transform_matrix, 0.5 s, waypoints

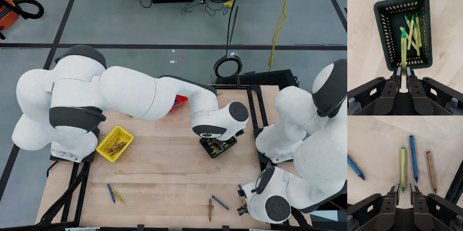R -282 -314 39, 4 -6 -100, 32 -94 7, 18. L -13 -158 130, 4 10 -99, -91 -42 -8, 7. Camera -312 4 1016, 44 1 -90, 1 -100 -1
right matrix: 0.945 0.324 0.042 -0.282 0.326 -0.943 -0.064 -0.314 0.019 0.074 -0.997 0.039; gripper: 0.018
left matrix: 0.421 -0.906 0.039 -0.013 -0.904 -0.416 0.103 -0.158 -0.077 -0.079 -0.994 0.130; gripper: 0.007

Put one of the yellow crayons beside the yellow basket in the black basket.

right matrix: 0.947 0.322 0.026 -0.289 0.323 -0.945 -0.062 -0.311 0.004 0.067 -0.998 0.034
left matrix: 0.527 -0.850 -0.004 -0.004 -0.841 -0.523 0.141 -0.183 -0.122 -0.071 -0.990 0.056; gripper: 0.000
